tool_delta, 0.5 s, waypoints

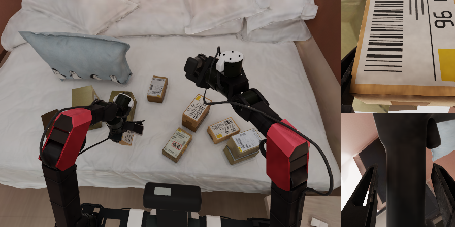R 82 488 499, -45 27 85, -40 79 -47, 44. L -234 764 371, -12 98 18, -15 16 -97, 78. Camera 919, -2 85 52, 100 2 0

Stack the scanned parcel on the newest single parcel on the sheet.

R500500500500500500456 L605434448524546456460
